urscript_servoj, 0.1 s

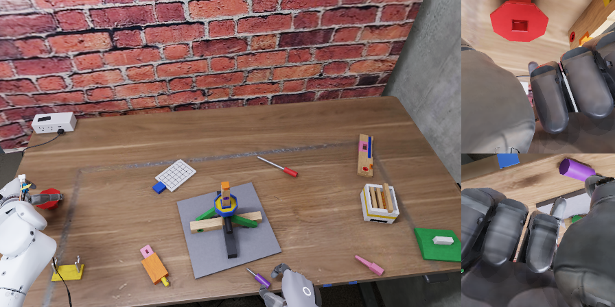R joints -84 -26 -57 -139 -34 -74 -43, 299 -73 43, 41 29 -87, -61 79 -3, 28, tips -57 -147 230, -54 -181 230, -26 -147 133, -5 -150 127, 11 -158 120. L joints 47 50 13 -93 20 47 -9, 618 520 88, 22 -12 -97, 46 89 0, 85, tips -86 121 217, -87 221 216, -34 149 119, -14 153 120, 4 157 115. Camera 41 66 873, 64 -10 -76, -15 -99 0
servoj([-1.4598, -0.4624, -0.9882, -2.4210, -0.6010, -1.2956, -0.7460]) # right
rq_move(180) # right
set_thumb([-0.057, -0.147, 0.230]) # right
set_index([-0.054, -0.181, 0.230]) # right
set_middle([-0.026, -0.147, 0.133]) # right
set_ring([-0.005, -0.150, 0.127]) # right
set_little([0.011, -0.158, 0.120]) # right
servoj([0.8193, 0.8726, 0.2201, -1.6287, 0.3406, 0.8204, -0.1580]) # left
rq_move(26) # left
set_thumb([-0.086, 0.121, 0.217]) # left
set_index([-0.087, 0.221, 0.216]) # left
set_middle([-0.034, 0.149, 0.119]) # left
set_ring([-0.014, 0.153, 0.120]) # left
set_little([0.004, 0.157, 0.115]) # left

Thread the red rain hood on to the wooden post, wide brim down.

rq_move(175) # right
set_middle([-0.026, -0.147, 0.132]) # right
servoj([0.7942, 0.8516, 0.2339, -1.5944, 0.3472, 0.8304, -0.1452]) # left
rq_move(19) # left
set_index([-0.086, 0.220, 0.216]) # left
set_middle([-0.034, 0.149, 0.120]) # left
